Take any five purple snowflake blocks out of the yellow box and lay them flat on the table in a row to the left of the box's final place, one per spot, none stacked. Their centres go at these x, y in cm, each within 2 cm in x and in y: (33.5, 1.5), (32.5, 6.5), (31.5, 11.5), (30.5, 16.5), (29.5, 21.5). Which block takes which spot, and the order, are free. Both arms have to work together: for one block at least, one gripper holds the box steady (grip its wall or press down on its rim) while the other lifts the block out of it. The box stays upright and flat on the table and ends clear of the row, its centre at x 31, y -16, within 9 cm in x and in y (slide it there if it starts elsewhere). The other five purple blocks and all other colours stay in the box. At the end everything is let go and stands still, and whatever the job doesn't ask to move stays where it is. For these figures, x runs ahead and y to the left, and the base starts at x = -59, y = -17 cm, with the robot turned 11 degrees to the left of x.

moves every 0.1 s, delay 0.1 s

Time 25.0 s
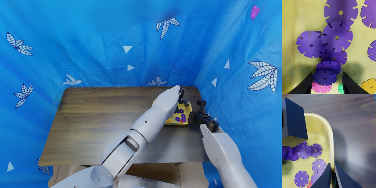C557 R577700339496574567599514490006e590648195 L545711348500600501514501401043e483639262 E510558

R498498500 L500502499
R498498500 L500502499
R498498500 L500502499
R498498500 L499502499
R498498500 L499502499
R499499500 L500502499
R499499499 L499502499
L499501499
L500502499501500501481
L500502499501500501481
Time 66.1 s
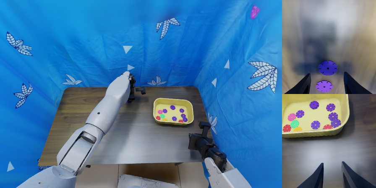C557 R566686302497575566599513489027e591640160 L482705368499600501504501400048e445640267 E510558

L550471485501519499500e499496505
L555475484501521499500e501495509
L552475486501522500500
L544481491501527500500
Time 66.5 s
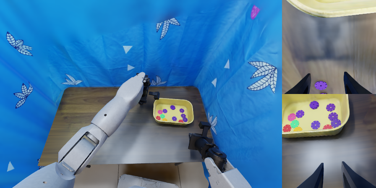C557 R566686302497575566599513489027e591640160 L501698359500600499480499402048e445640267 E510558

L541487492501532499500
L540492491500533499500e503490517
L543496488500533499500e504489518
L540497490501533500500
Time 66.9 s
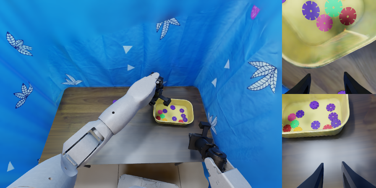C557 R566686302497575566599513489027e591640160 L520693353501600500435500424048e449638272 E510558

L538495493501533500500
L536499493501533500500
L536502493501533499500e511487519
L526518493500520499500e510491512
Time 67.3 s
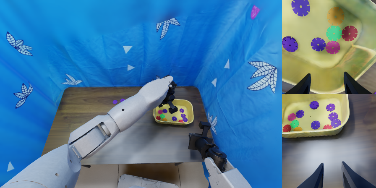C557 R566686302497575566599513489027e591640160 L533693350500600501410500457048e452635277 E510558

L513530499500505500500
L502530504
L499528499
L499519498
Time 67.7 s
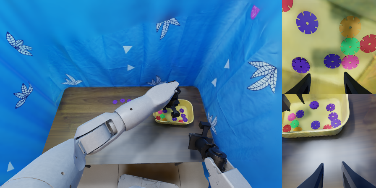C557 R566686302497575566599513489027e591640160 L541704349502600501404502473048e457633280 E510558

L500512497
L502505497
L502501498
L502499499
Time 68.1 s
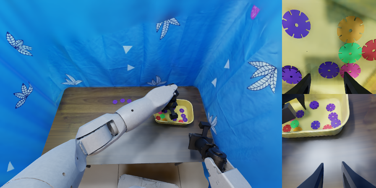C557 R566686302497575566599513489027e591640160 L540708349501600500404501472048e458633279 E510558

hold
hold
L501489499
L501478499
L500470500500495500500
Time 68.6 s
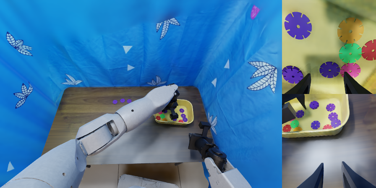C557 R566686302497575566599513489027e591640160 L541707348501600500404501474048e458633279 E510558

L499469502500489500500
L497480503501480500500
L497492500500475500500
L498500495499473500500e501503494
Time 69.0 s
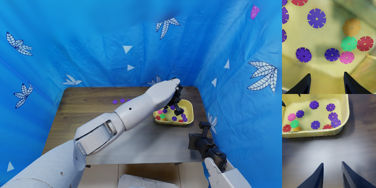C557 R566686302497575566599513489027e591640160 L541696349501600502411502454048e457634279 E510558

L500502495499473500500e502502495
L500500497499473500500
L500499498499472500500
L501499498499472500500
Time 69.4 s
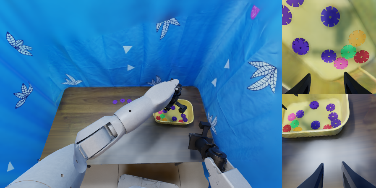C557 R566686302497575566599513489027e591640160 L540697348500600501436501423048e459635276 E510558

L502500496499473500500
L502501496499473500500e503501496
L501501496500473500500e502501496
L499500500500472500500
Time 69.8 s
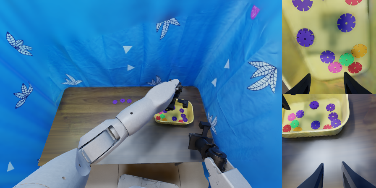C557 R566686302497575566599513489027e591640160 L540697347500600500471500404048e462637273 E510558

L499502500500472500500
L501511497499477500500
L502519496499482500500
L501526495499490500500e524508478
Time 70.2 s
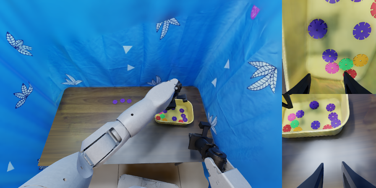C557 R566686302497575566599513489027e591640160 L539697349500600502505502400048e464638271 E510558

L501528494499497500500e525507478
L505522492
L506514491
L502505498
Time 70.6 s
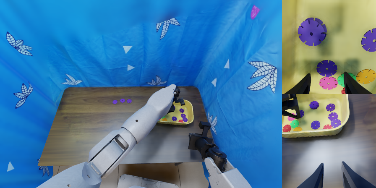C557 R566686302497575566599513489027e591640160 L539709347499600501514501401048e471641264 E510558

Le505499497
L500497502e504499498
L501498500
hold
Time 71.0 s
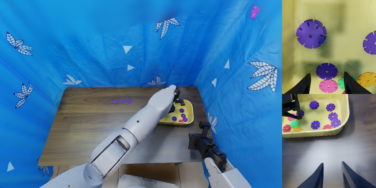C557 R566686302497575566599513489027e591640160 L539709348499600502514502401048e473641263 E510558

hold
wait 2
L501500500
L502501501499500499500
L502503501
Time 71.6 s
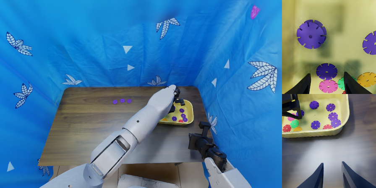C557 R566686302497575566599513489027e591640160 L539709348499600501514501401048e473641263 E510558

L502507500e512500493
L501507500e512500492
L503508497
L504506494
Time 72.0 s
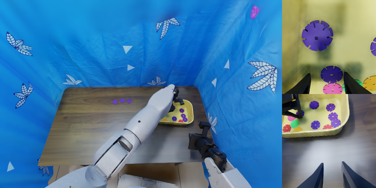C557 R566686302497575566599513489027e591640160 L539711349500600501514501401048e476641262 E510558

L502503497
L500502497
L500502497
L500502497
L500502497
L500502497
L500502497
L500502498500500500477
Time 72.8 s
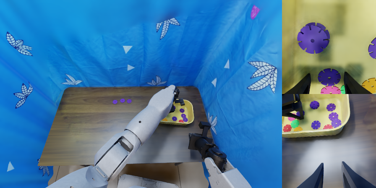C557 R566686302497575566599513489027e591640160 L540711349500600501514501401048e477641262 E510558

L500502498500500500477
L499502498500500500488
L498501498
L498502498499500501495
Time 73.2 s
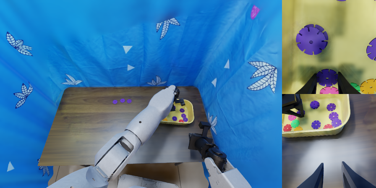C557 R566686302497575566599513489027e591640160 L540711349501600501514501401030e477641261 E510558

L498502498499500501495
L498496499500500501505
L498491499
L500477499
L498465503
L498459509e494499503
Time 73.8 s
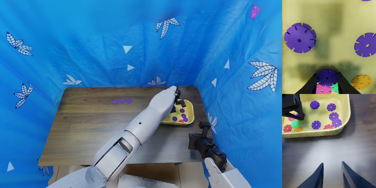C557 R566686302497575566599513489027e591640160 L540709345500600498513498401030e476641261 E510558

L498459511e497498503
L501469508
L502477506
L501486505
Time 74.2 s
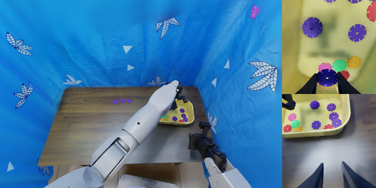C557 R566686302497575566599513489027e591640160 L540697346500600499513499401030e474642261 E510558

L498492506e503499499
L498493506e503499499
L500493504
L502494503
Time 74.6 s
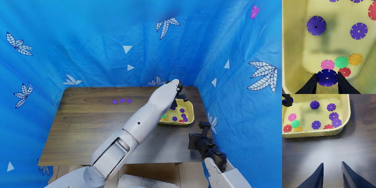C557 R566686302497575566599513489027e591640160 L539696347499600500514500401030e474641262 E510558

L501494503
L500495503
L500497502
L500497502
L500498502
L500498501
hold
L489498505
L478498510
L461498517500501500500
L445498524500501500500
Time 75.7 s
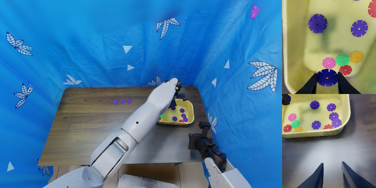C557 R566686302497575566599513489027e591640160 L538694348500600500512500401030e473642262 E510558

L436500528501501501500e472500505
L434501528501502502500e472499505
L439512524
L444523522500502501500
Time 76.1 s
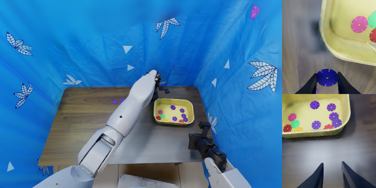C557 R566686302497575566599513489027e591640160 L512693361501600501510501401030e462641265 E510558

L451530518
L459530515
L475526508499501500500
L487523504e495496505
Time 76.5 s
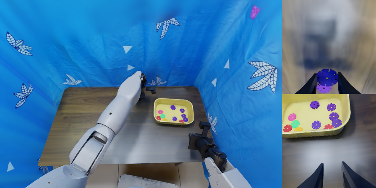C557 R566686302497575566599513489027e591640160 L495705368500600501508501400030e455641267 E510558

L497515502e497497505
L499508502
L499502502
hold
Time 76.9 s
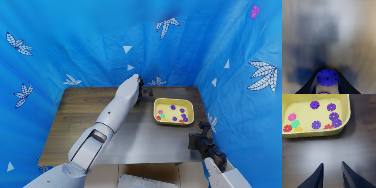C557 R566686302497575566599513489027e591640160 L493712368500600500508500400030e454640268 E510558

hold
hold
L500499501500500500515
L500499501500500500515
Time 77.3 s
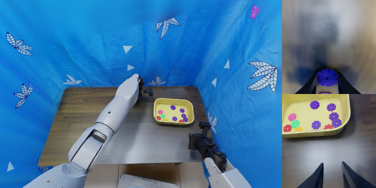C557 R566686302497575566599513489027e591640160 L493712368500600501508501400032e454640268 E510558

L500498501500500500511
hold
hold
hold
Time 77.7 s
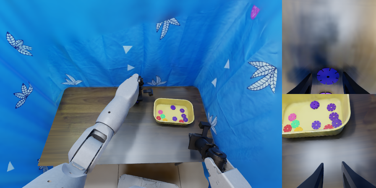C557 R566686302497575566599513489027e591640160 L493712368500600501508501400044e454640268 E510558

hold
L501491500
L501484500
L509472495
L517465491501502501500
L533464483501504500500
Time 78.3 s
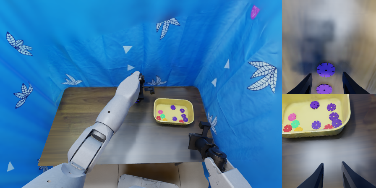C557 R566686302497575566599513489027e591640160 L496704367500600500507500400044e454640268 E510558

L543466477501504500500
L552479470500505500500e506501496
L557489468500506500500e511501496
L555496469500505500500
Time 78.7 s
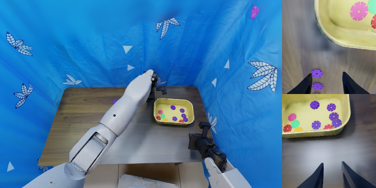C557 R566686302497575566599513489027e591640160 L510692360500600502502502400044e455641267 E510558

L555497471500504500500
L556499470500504500500
L558499468500505499500
L559502468499506499500
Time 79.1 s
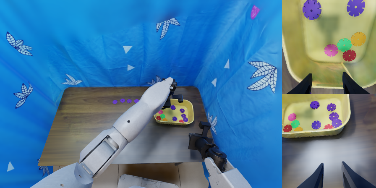C557 R566686302497575566599513489027e591640160 L531692348499600502495502400044e463642264 E510558

L557505469499505500500
L538522479
L522534488
L506534495
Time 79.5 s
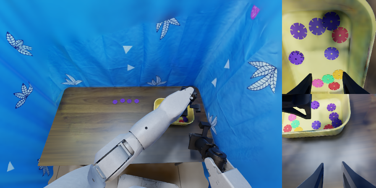C557 R566686302497575566599513489027e591640160 L555696336500600502487502401044e476642260 E510558

L496533496
L497522497
L499513497
L502505497
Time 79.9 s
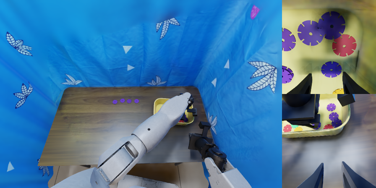C557 R566686302497575566599513489027e591640160 L554708336498600501488501401044e480642258 E510558

L502501498
hold
hold
hold
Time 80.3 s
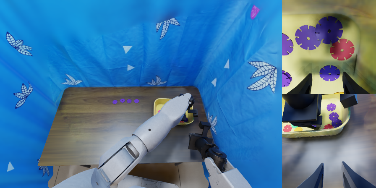C557 R566686302497575566599513489027e591640160 L555709335499600501488501401044e480642258 E510558

L497501498500501499500
L495502497
L496507496
L495511499
L497510500
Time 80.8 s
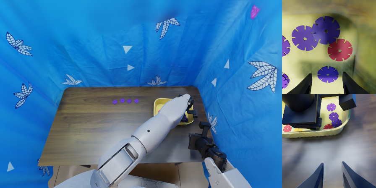C557 R566686302497575566599513489027e591640160 L554710335501600501487502401044e480642257 E510558

L498509499
L500505498
L500504498
L498504499
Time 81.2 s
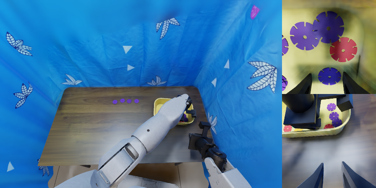C557 R566686302497575566599513489027e591640160 L554711336501600501488501401044e480642257 E510558

L498504499
L498504499
L498503499
L498503499
L498504498
L498504499500501501480
L498504499500501501480
L498503499501500501490
